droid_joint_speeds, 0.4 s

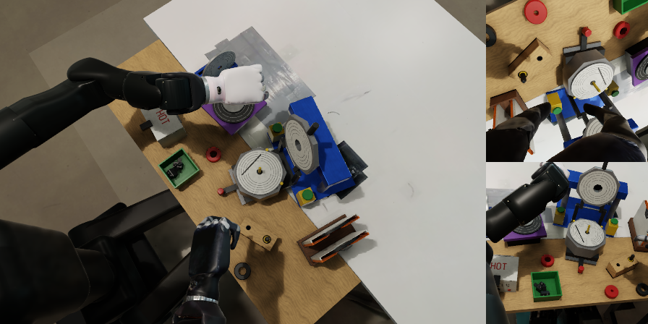R joints -58 -62 46 -40 -38 -3 34, 386 -117 226, 40 23 -89, 19 93 32, 31, tips -19 82 182, -20 131 191, -27 87 128, -44 92 126, -64 97 121. L joints -69 28 -44 9 64 7 -56, 607 118 206, 36 29 -89, 82 -55 16, 10, tips -2 109 162, -4 146 167, 13 111 115, 30 104 112, 46 110 111. Camera 399 -187 917, 13 24 -96, 85 -52 -1

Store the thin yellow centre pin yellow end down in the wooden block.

[0.01, 0.00, 0.00, 0.00, -0.01, 0.01, -0.01, 0.62, 0.000, 0.000, 0.000, 0.000, 0.000, 0.000, 0.000, 0.000, 0.000, 0.000, 0.000, 0.000, 0.000, 0.000, 0.000, -0.10, -0.13, -0.49, -0.29, 0.46, 0.10, -0.12, 0.74, 0.000, -0.005, 0.002, 0.000, 0.006, 0.001, 0.000, 0.000, 0.000, 0.000, 0.000, 0.000, 0.000, 0.000, 0.000]
